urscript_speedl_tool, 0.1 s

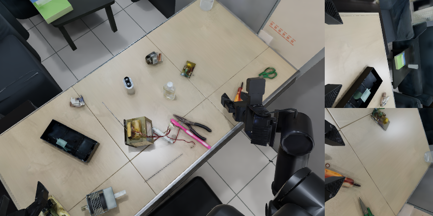R 270 824 333, -4 73 68, 100 -1 7, 59. L -442 790 4, -30 60 74, 93 0 37, 103. Camera 904, 0 95 33, 100 0 0

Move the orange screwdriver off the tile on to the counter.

speedl(in_tool([-0.012, 0.016, 0.003, -0.10, -0.29, 0.10]), a=5) # right
rq_move(111) # right
speedl(in_tool([0.000, 0.000, 0.000, 0.00, 0.00, 0.00]), a=5) # left
rq_move(0) # left
